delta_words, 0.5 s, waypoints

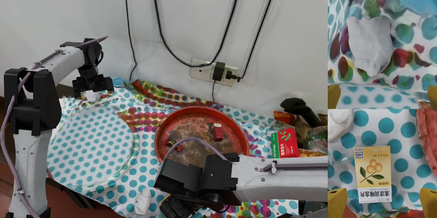R 49 596 195, -18 96 20, 75 0 66, 77. L -276 602 615, -10 97 23, 95 2 30, 92. Camera 674, 0 75 66, 100 0 0

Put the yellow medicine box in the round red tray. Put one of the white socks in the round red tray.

R left 8 down 2 near 10 tipaway 3 ccw 1 tipleft 2 open 1 L left 21 up 18 away 22 tipaway 4 cw 4 close 1
